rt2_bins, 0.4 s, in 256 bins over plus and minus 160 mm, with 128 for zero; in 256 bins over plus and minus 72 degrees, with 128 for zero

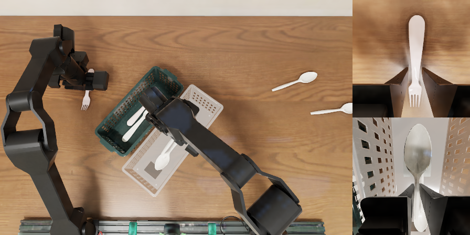R 294 -4 46, 8 -5 -100, -59 -81 -1, 7. L 453 316 14, -1 0 -100, -4 -100 0, 23. Camera 150 -6 753, 27 1 -96, 2 -100 0

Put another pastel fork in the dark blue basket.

0 127 128 138 128 128 128 202 128 128 128 128 128 128 255
